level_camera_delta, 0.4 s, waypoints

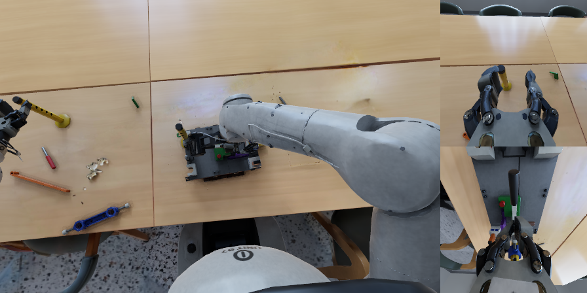R 13 755 169, -16 99 -3, -17 0 99, 0. L -621 658 266, -3 39 92, 100 -5 6, 52. Camera 909, 0 98 21, 100 0 0

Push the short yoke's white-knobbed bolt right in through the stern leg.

R499500499500500500500 L470498507496496506501
